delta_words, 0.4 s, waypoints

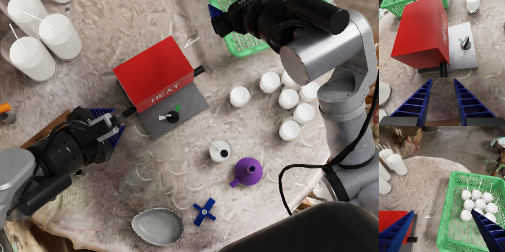R 86 790 424, -44 59 67, 83 0 55, 103. L -160 955 209, 53 64 56, 50 29 -81, 41. Camera 1044, 0 98 20, 100 0 0

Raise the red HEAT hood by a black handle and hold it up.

L right 5 down 9 away 4 tipaway 0 close 1
